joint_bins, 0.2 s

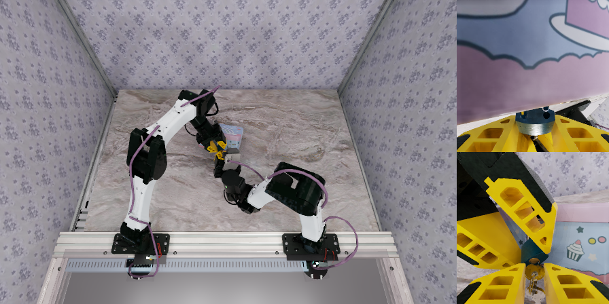R joints 61 111 38 65 46 20, 311 16 114, 96 26 -11, 22 -95 -23, 13. L joints -27 127 115 -79 35 -36, 337 26 121, -28 -50 -82, 23 -87 44, 25. Camera -164 -8 945, 50 0 -86, 0 -100 0

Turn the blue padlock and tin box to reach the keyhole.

129 128 129 127 130 100 0 128 128 128 128 128 128 39
